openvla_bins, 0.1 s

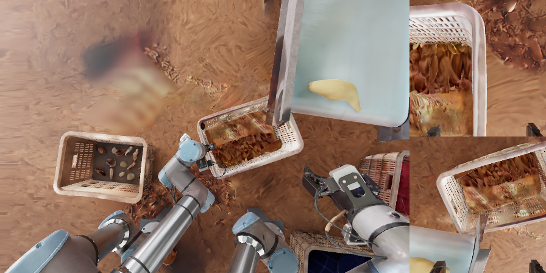R 329 88 498, 4 -40 91, -100 4 6, 88. L -9 71 921, 15 6 99, -93 34 12, 88. Camera 1290, -6 -10 -99

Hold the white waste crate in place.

128 128 128 128 128 128 255 129 128 130 128 128 128 255
